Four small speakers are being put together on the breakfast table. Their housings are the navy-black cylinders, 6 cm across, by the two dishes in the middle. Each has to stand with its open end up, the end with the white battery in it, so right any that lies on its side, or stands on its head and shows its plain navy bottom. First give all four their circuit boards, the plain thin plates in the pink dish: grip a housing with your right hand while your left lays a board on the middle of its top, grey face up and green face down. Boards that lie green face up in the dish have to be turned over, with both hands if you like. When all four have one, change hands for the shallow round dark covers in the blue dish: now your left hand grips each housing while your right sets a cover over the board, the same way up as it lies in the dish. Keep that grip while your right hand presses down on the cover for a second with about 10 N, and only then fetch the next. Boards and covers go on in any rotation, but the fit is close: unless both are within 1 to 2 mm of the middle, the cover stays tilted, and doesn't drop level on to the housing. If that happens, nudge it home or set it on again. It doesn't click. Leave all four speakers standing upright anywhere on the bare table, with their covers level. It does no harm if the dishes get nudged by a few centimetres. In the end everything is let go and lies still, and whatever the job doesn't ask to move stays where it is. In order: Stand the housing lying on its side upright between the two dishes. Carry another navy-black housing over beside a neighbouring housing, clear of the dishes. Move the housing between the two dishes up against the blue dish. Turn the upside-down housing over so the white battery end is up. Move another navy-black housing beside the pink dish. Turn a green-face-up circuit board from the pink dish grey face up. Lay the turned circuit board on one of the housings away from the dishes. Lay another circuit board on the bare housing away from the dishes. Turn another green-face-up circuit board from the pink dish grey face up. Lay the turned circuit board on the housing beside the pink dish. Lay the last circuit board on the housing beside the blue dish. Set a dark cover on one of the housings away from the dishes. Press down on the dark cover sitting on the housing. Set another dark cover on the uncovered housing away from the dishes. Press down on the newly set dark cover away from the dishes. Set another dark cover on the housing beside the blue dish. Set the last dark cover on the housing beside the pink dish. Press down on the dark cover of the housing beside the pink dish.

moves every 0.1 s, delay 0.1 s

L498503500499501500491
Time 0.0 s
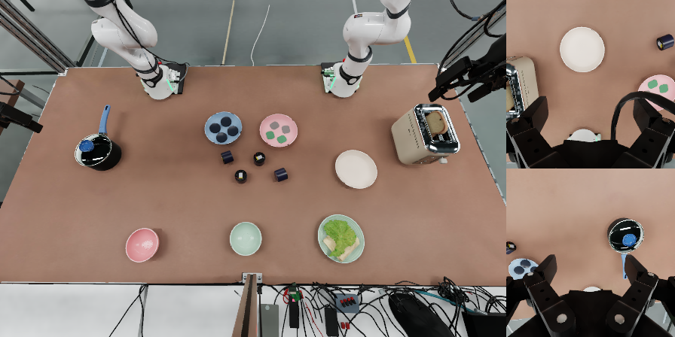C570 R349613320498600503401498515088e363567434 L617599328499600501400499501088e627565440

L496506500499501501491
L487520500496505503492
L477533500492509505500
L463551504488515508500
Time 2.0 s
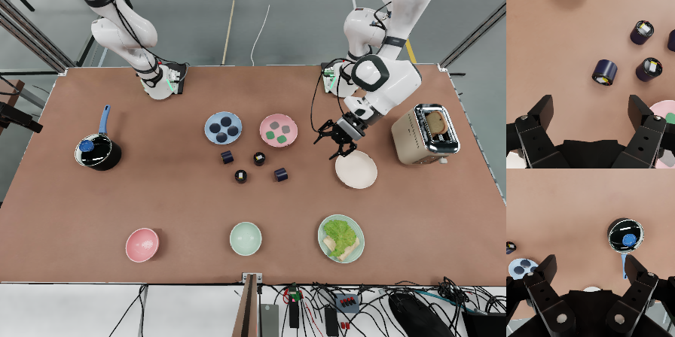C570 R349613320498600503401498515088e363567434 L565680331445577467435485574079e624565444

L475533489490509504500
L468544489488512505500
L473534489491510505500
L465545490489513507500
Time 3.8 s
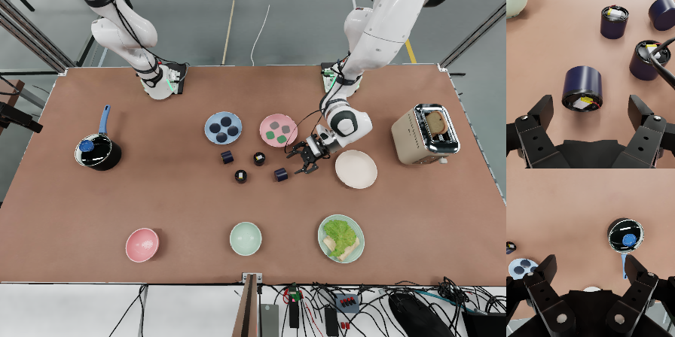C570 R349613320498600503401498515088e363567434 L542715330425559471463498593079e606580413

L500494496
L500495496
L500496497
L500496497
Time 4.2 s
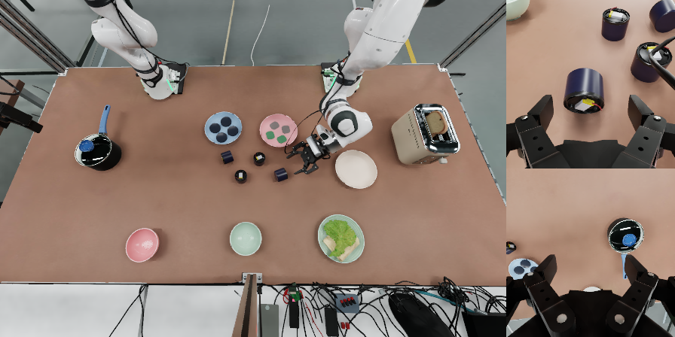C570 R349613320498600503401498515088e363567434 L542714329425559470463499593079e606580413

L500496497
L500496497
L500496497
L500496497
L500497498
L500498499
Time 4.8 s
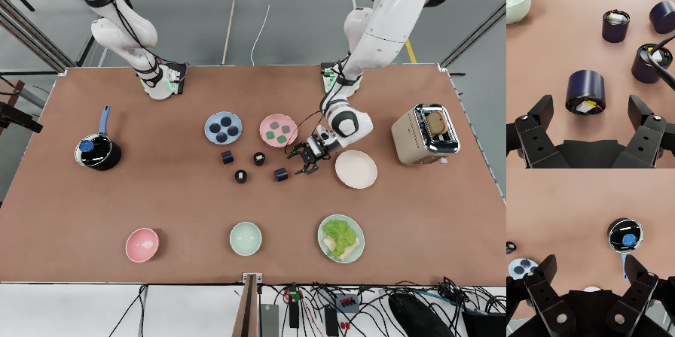C570 R349613320498600503401498515088e363567434 L542714329424558470463500593079e606580413

hold
hold
hold
hold
hold
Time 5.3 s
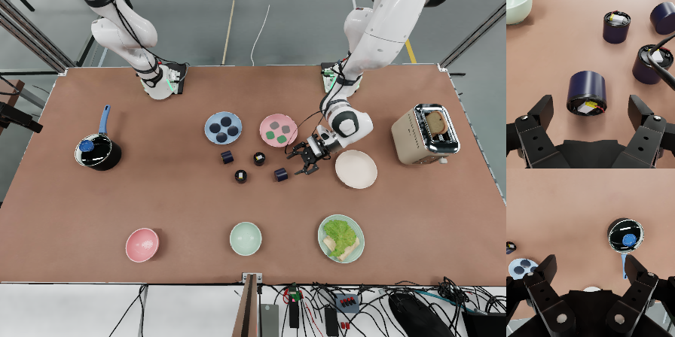C570 R349613320498600503401498515088e363567434 L542714328424557470463500593079e606580413

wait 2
L499503500
L498507499
L496518496
L494528494
L494530494
L495528494
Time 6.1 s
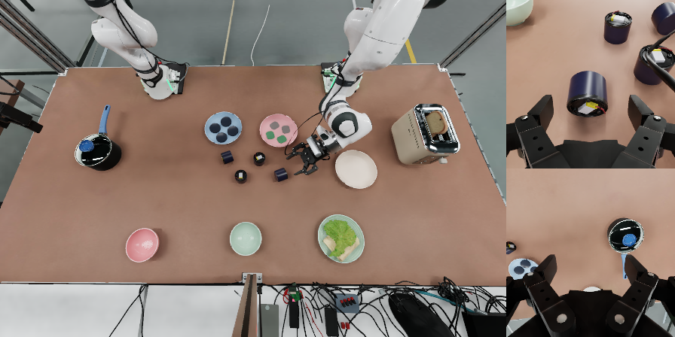C570 R349613320498600503401498515088e363567434 L542716328424557469463500593079e605581411

L495521494
L496514495e488510494
L492513494e485510495
L488515494
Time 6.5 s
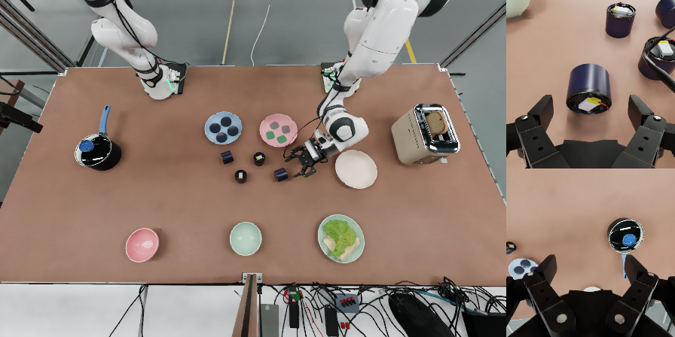C570 R349613320498600503401498515088e363567434 L541719327423556469462500593079e603584409

L478523492
L471529490
L472531490
L475531490502500497500
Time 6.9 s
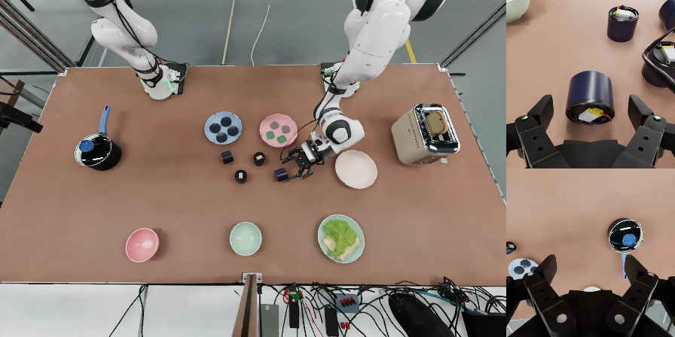C570 R349613320498600503401498515088e363567434 L535722324423555469463500593079e600587407

L483526493502500497500
L490520496502500497500
L495515498502499497500e485510499
L497511499502499497500e487507502
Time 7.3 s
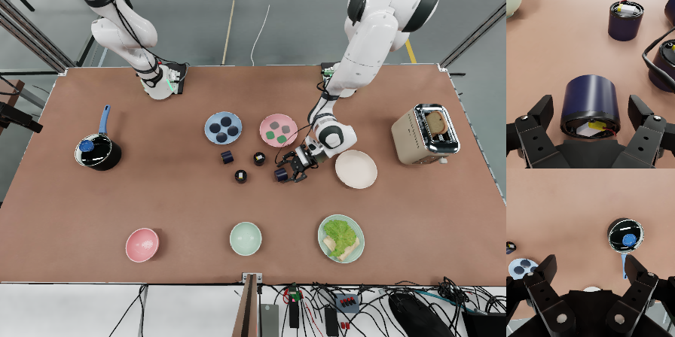C570 R349613320498600503401498515088e363567434 L532726323423555469463500593079e596591405

L497510500502499497460
L496510501502500498460
L497510501502499498460
L498510501502499498472
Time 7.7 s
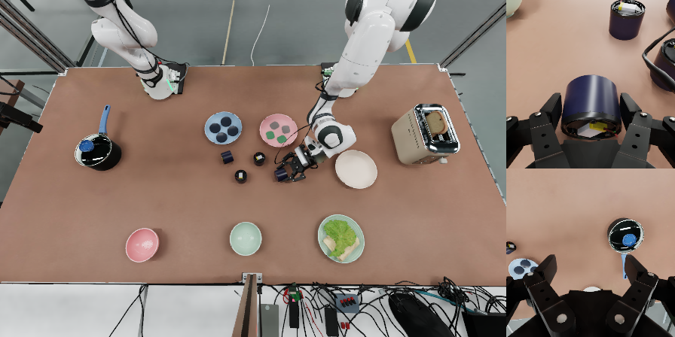C570 R349613320498600503401498515088e363567434 L532726323423556469463501593059e595591405

L498510501502499498477
L498510501502500498477
L498510501502500498477
L498510501502500498490
L498510501502500498490
L498510501502500498490
L498510501502500498490
L498510501502500498490
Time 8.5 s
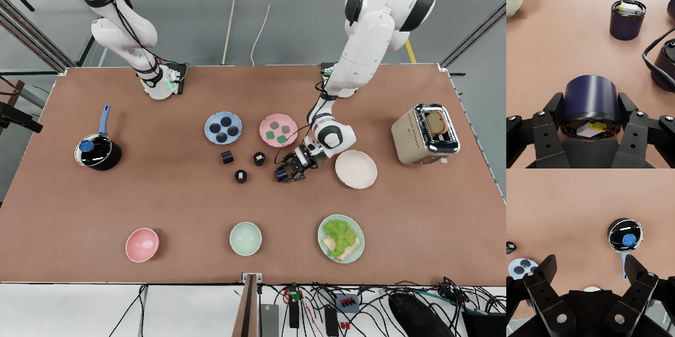C570 R349613320498600503401498515088e363567434 L532726322423556468463501593059e595591405

L498510501503499498490
L499507502503499499490
L500504502
L501487504
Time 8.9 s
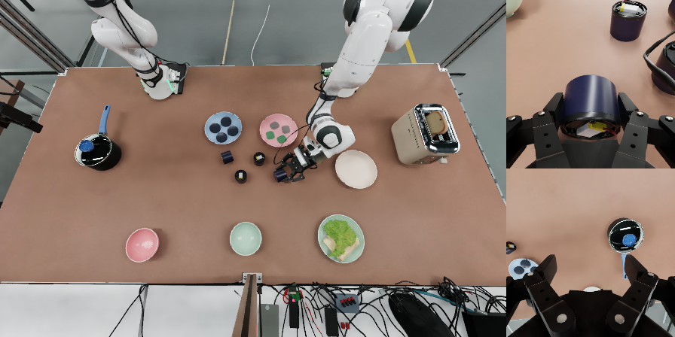C570 R349613320498600503401498515088e363567434 L531726322423556469462500593059e594591406

L501469505502500497490
L496449517505499492490
L491429530508498487490
L485429548513496481490
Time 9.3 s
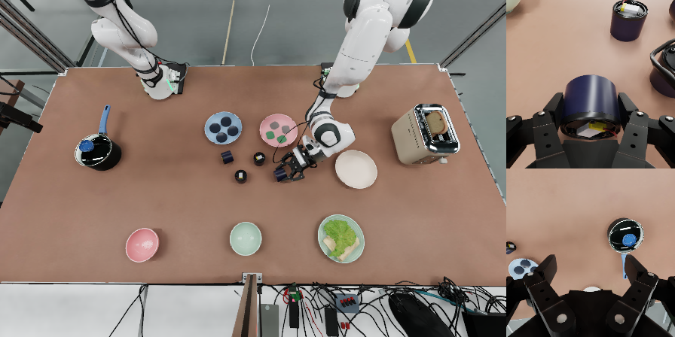C570 R349613320498600503401498515088e363567434 L530721323428563470460498592059e594587411

L487440549511496484490
L490457555511497484490
L496471550510497485490
L500483546511497484490
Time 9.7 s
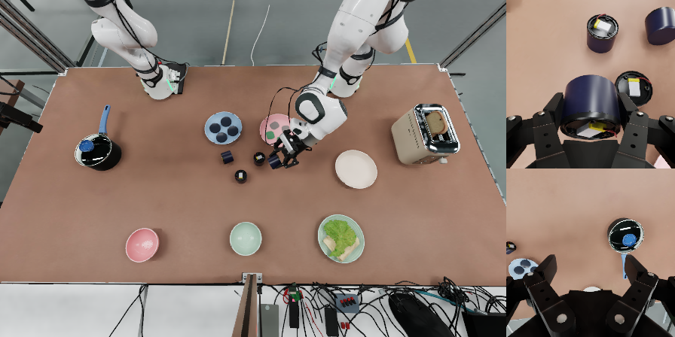C570 R349613320498600503401498515088e363567434 L522708336443579477456494589059e595579423

L499487543510497484490
L500487534507497488490
L498486535507497488490
L499486538507497486490
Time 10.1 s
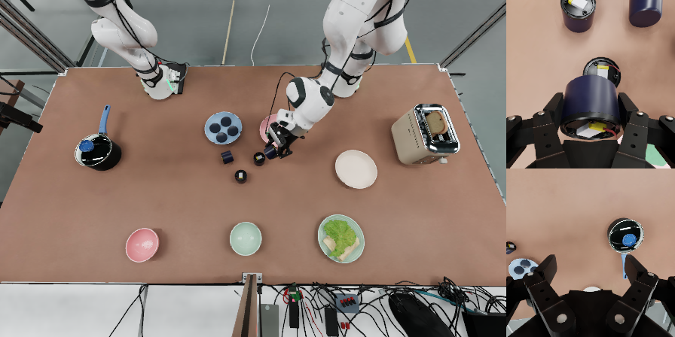C570 R349613320498600503401498515088e363567434 L519708346456589484451491587059e594576429

L495486546511496484490
L496486549512496483490
L491486562516495478490
L487486571520493472490
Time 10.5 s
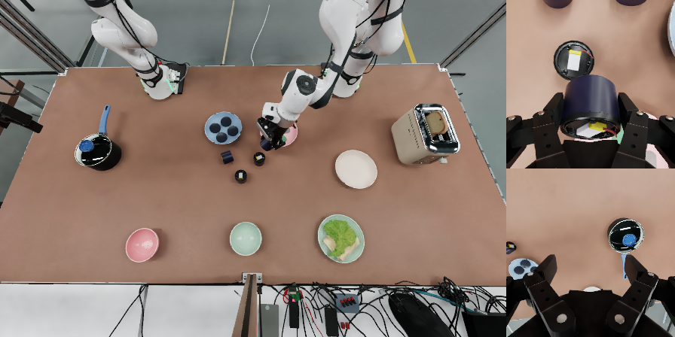C570 R349613320498600503401498515088e363567434 L515709360475597494445491583059e591576435

L480486578522492467490
L476487577523491465490
L474494571522492463490
L475511562520493462490
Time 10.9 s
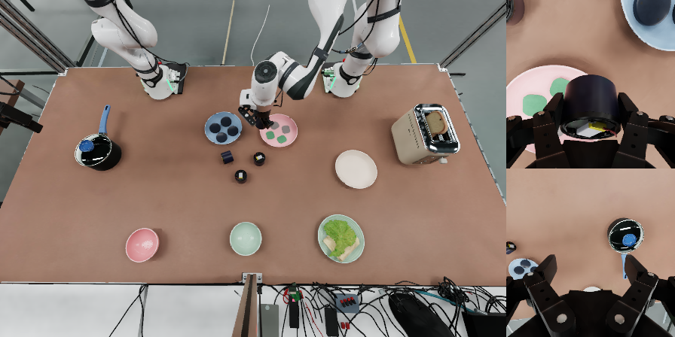C570 R349613320498600503401498515088e363567434 L508704386502598518436488576059e586578440

L474526556519493463490
L477540541515495470490e436575476
L480548530513495478490e448572474
L488546512509496487490
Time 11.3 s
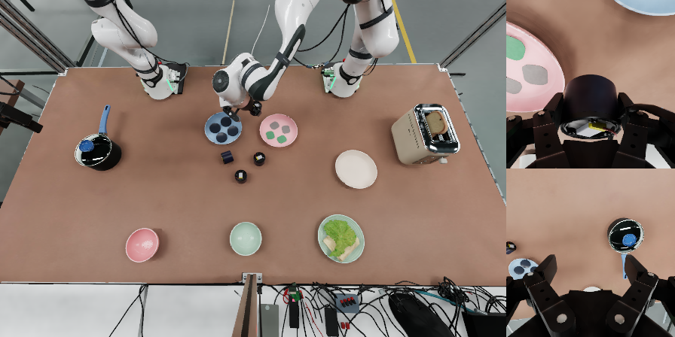C570 R349613320498600503401498515088e363567434 L501714407536586536429500570059e567595439

L495537500507497494490
L498522494505497498490
L499510494504497500490
L498500496504498501490
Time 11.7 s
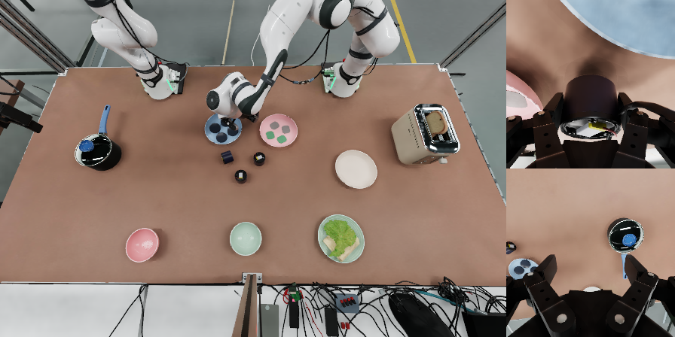C570 R349613320498600503401498515088e363567434 L500728408541582539428503569059e559608436

L498496497503498502490
L498494498503498502490
L498493498503498502490
L498493497503498502490
L498493497503498502490
L498493497503498502490
L498493497503498502490
L498493497503498502490
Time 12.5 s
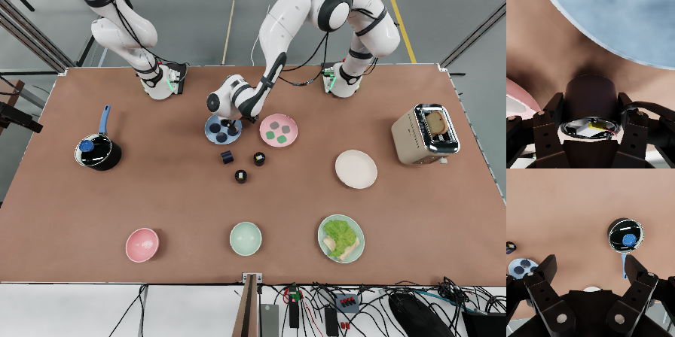C570 R349613320498600503401498515088e363567434 L500729408541582540428503569059e558609434

L499494497503499501490
L500494498
L501495501
L502495503
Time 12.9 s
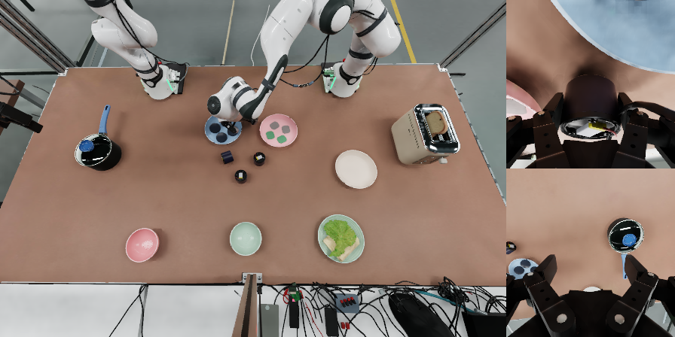C570 R349613320498600503401498515088e363567434 L499728406539582542426500567059e559609433

L503496504
L503496503
L504496503
L504496502
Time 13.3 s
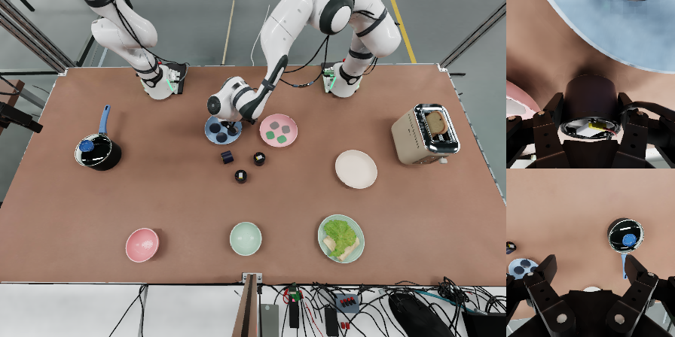C570 R349613320498600503401498515088e363567434 L499728407539582542426500568059e559609433

L504496502
L504496502
L504496502
L504496502
L503497502
L502500501
L502503501
L501505500
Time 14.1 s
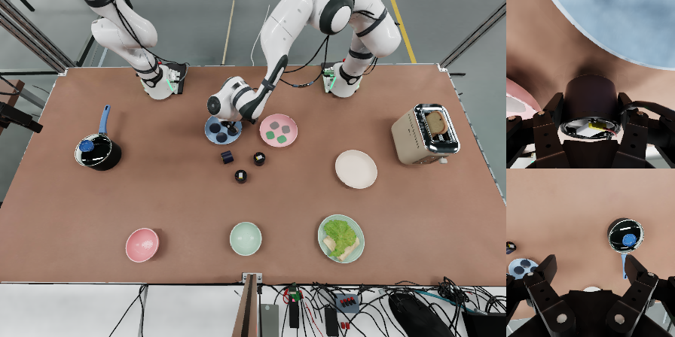C570 R349613320498600503401498515088e363567434 L499728407539582543426500568059e559610432

L501508500
L501509500
L501510500
L501509499
L500507499
L499506498
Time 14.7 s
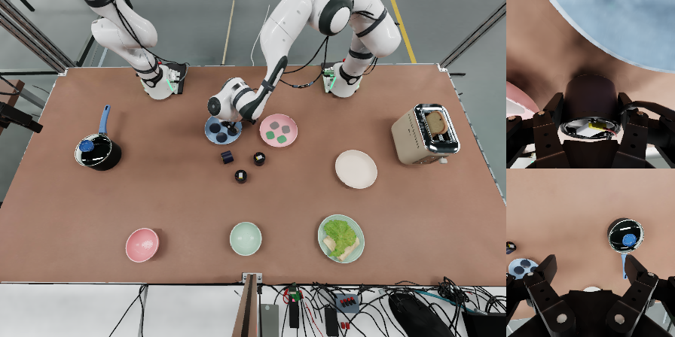C570 R349613320498600503401498515088e363567434 L500729408540581543427501568059e559610432

L499505498
L499505498499500501521
L499505498499500501521
L499505498499500501521
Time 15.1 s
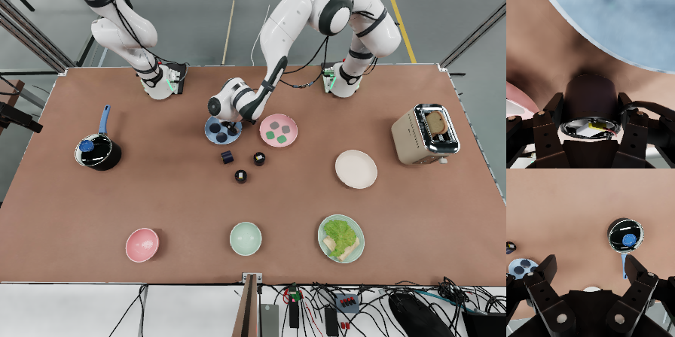C570 R349613320498600503401498515088e363567434 L500729408540581543427501568066e559610432

L499505498499500501513
L499505498
L499505498
L499505498
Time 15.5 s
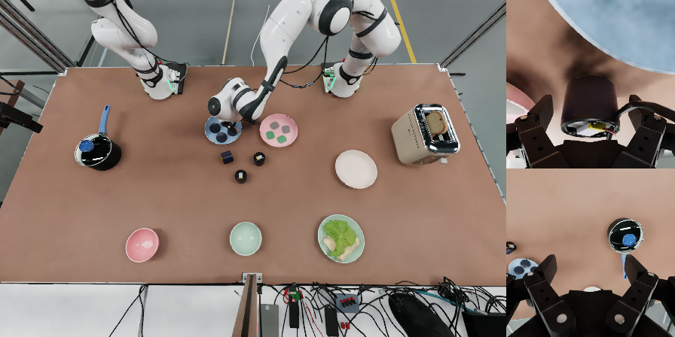C570 R349613320498600503401498515088e363567434 L500730407540581542426501568079e559610432

L500504499
L500503500
L501502500
hold
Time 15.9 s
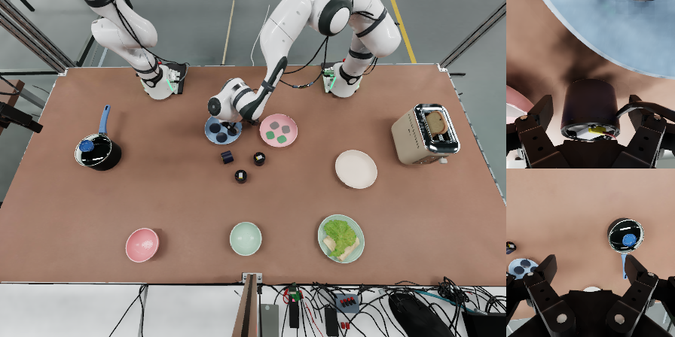C570 R349613320498600503401498515088e363567434 L499730407539582542426501568079e559610432

hold
L500501500
L500500499
L496489495
L491479490
L487467486
L486458483
L488464481499502501500
L490473479497502502500
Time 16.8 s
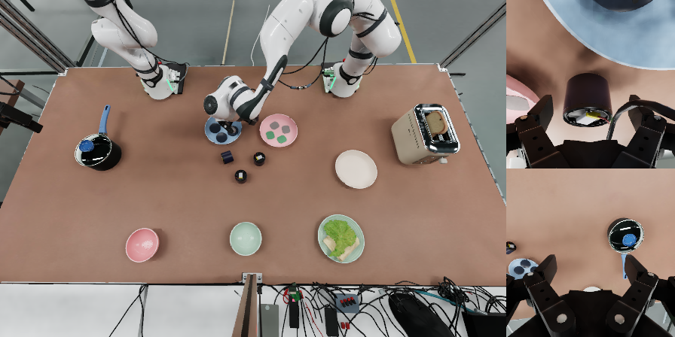C570 R349613320498600503401498515088e363567434 L494722403537583543426498568079e559610431

L489484468492506508500
L488489457487510514500
L483490441482514521500
L482488434479516525500
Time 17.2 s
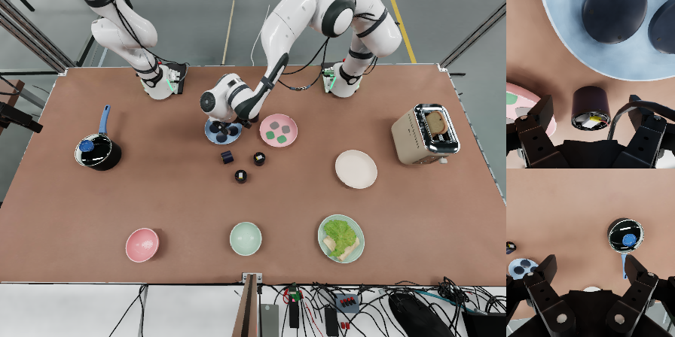C570 R349613320498600503401498515088e363567434 L486720391526591532431494572079e561608430

L484485432477517526500
L486484433477518527500
L486485434477518527500e524466498
L486487436477518527500e523474491
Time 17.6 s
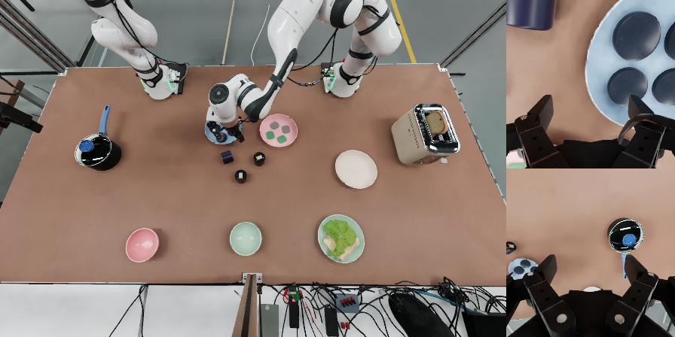C570 R349613320498600503401498515088e363567434 L476718368498600507445493583079e564602429

L488488443480516524500
L489490451482515522500
L491494469488512515500
L492498484493508510500
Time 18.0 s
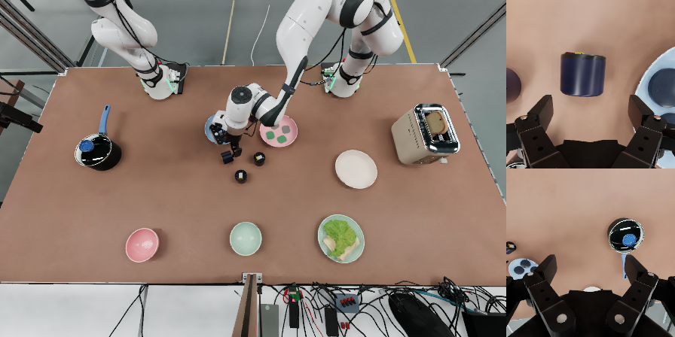C570 R349613320498600503401498515088e363567434 L472717349474596488458500591079e568600425

L493500497497505505500
L493502503499504503500
L494502505500503502500
L495502504500503502500
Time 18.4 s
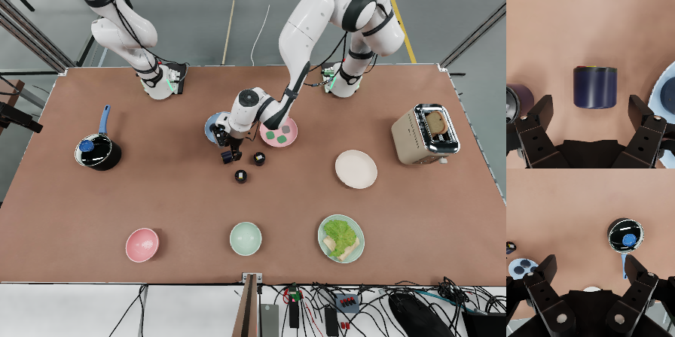C570 R349613320498600503401498515088e363567434 L471717347470595487460500592079e569600423

L496501503
L497501502
L497501502
L497500503
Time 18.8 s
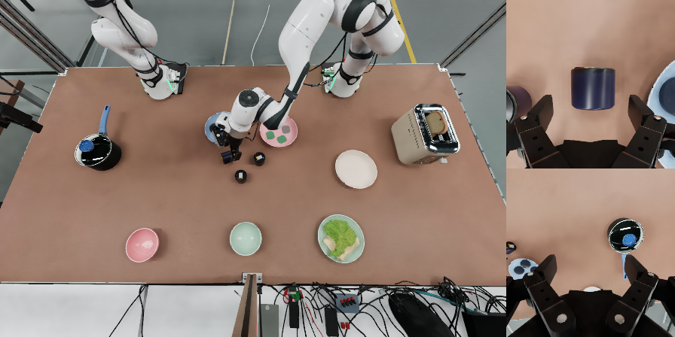C570 R349613320498600503401498515088e363567434 L471718347470594487461500592079e569600423

L497500503
L497500503
L497500503
L497500503
L498501502
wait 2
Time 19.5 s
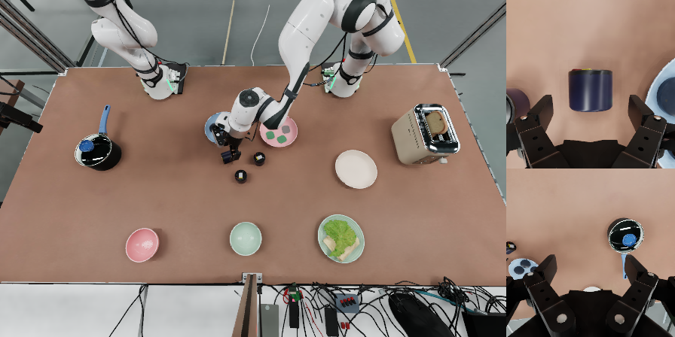C570 R349613320498600503401498515088e363567434 L470718348469594487462500593079e569600423

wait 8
L499501500
L499503500
L496512499
L493520497
L490528495
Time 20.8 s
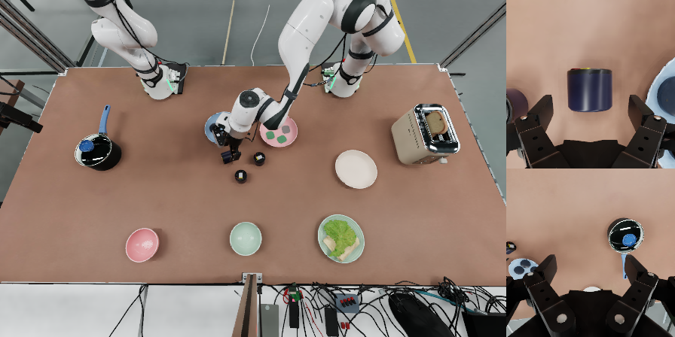C570 R349613320498600503401498515088e363567434 L470720348469594488462500593079e568602422

L486532493
L484528492
L484522491
L486512492
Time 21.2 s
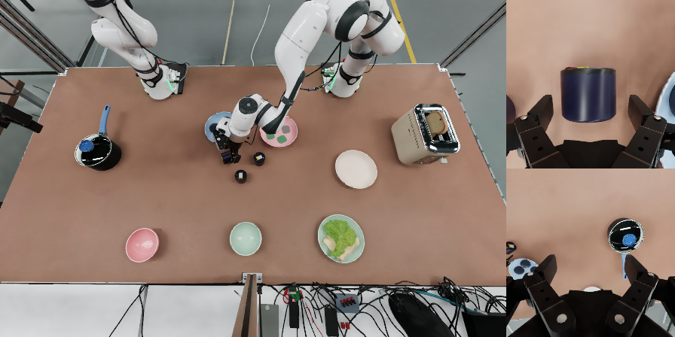C570 R349613320498600503401498515088e363567434 L469729348469594488462500593079e566607421

L489504494
L491499495
L493497497
L494497497500500500460
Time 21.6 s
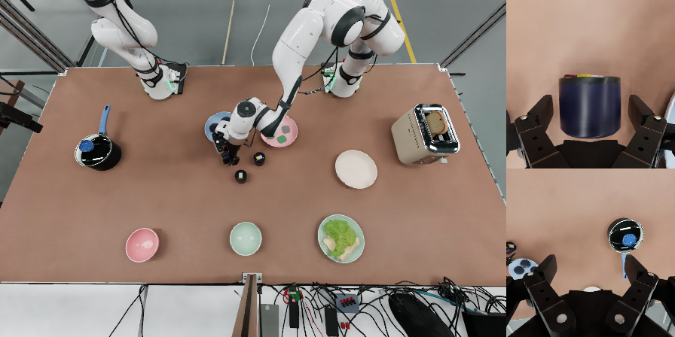C570 R349613320498600503401498515088e363567434 L467730347469594487462500593079e565610420

L495498498500500500460
L495498498500500500460
L495499498500500500472
L495499498500500500476
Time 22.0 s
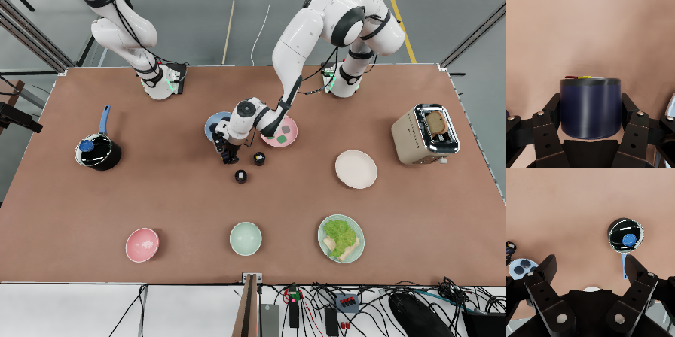C570 R349613320498600503401498515088e363567434 L467730347469594487462500593060e565610420

L495499498500500500476
L495499498500500500476
L495499498
L495499498
L496499499
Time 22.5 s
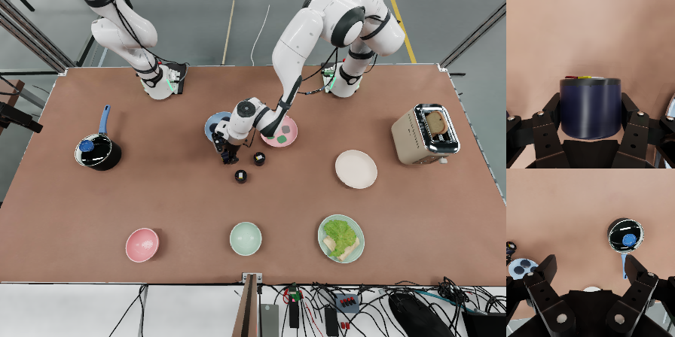C570 R349613320498600503401498515088e363567434 L466730347468594487462500593060e565610420

L498499499
hold
hold
L501498501
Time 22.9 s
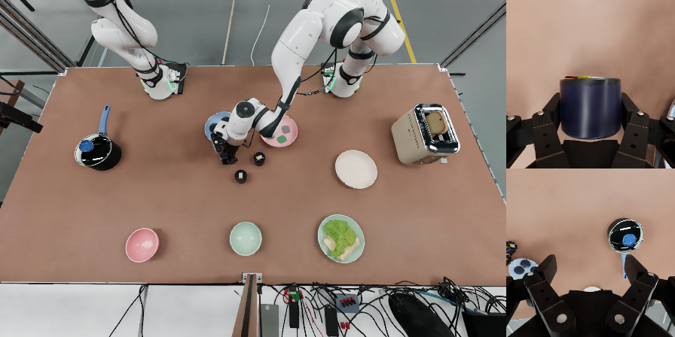C570 R349613320498600503401498515088e363567434 L465730346468594487463500593060e564610420

L501498501
L502488502
L503478502
L513472511
L524468520
L545473538
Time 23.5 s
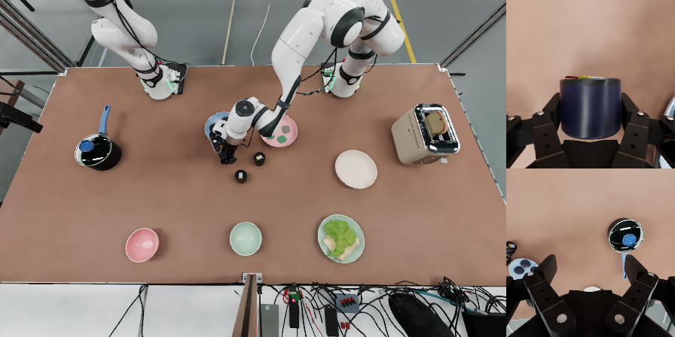C570 R349613320498600503401498515088e363567434 L465726346467593487463500593060e566607421

L563480554
L575486565
L581489571
L572494563
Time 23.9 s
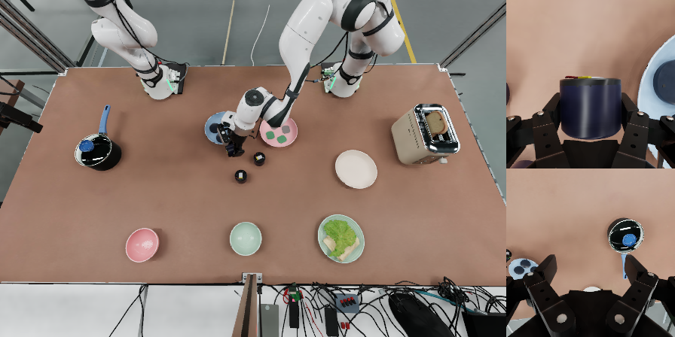C570 R349613320498600503401498515088e363567434 L478724358468594487462499592060e571597425

L562497552
L544501535
L529505521
L518504511
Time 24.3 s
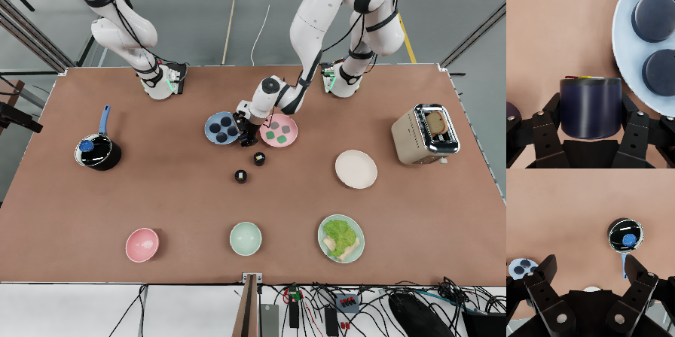C570 R349613320498600503401498515088e363567434 L490726370469594488462499592060e576589429

L513501506
L510498504
L509497504
L508497504
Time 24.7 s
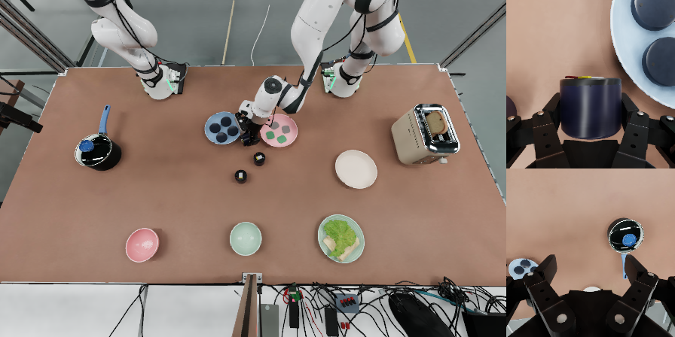C570 R349613320498600503401498515088e363567434 L491727370469594488462499592060e577588428

L508497504
L508497504
L508497504
L508497504
L508497504
L507496504
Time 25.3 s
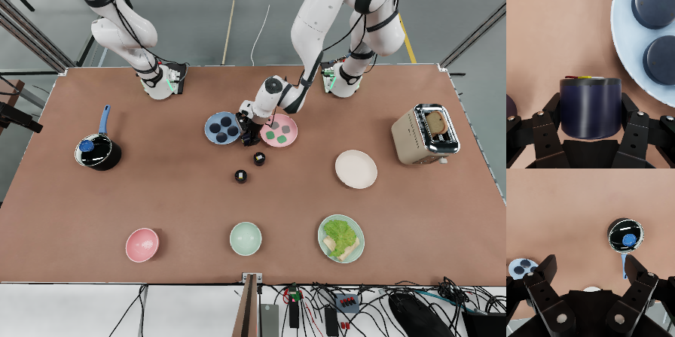C570 R349613320498600503401498515088e363567434 L492728371469594487462500593060e577588428

L505495503
L503494503
L501494502
L501494502
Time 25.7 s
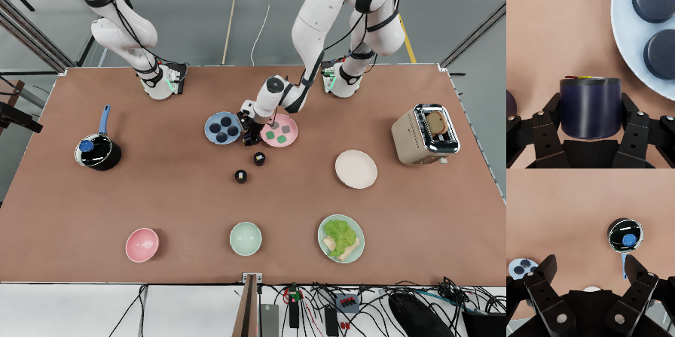C570 R349613320498600503401498515088e363567434 L493728371469594487462500593060e577588429

L501495502
L501495502
L501495501
L501495501
L501495501
L501496501
L501496501
L501496502
L500496502
L500497502
L500497501
L501497501
L501497501
L501497501
L501497501
L501498501
L501498501
L500499501
L500499501
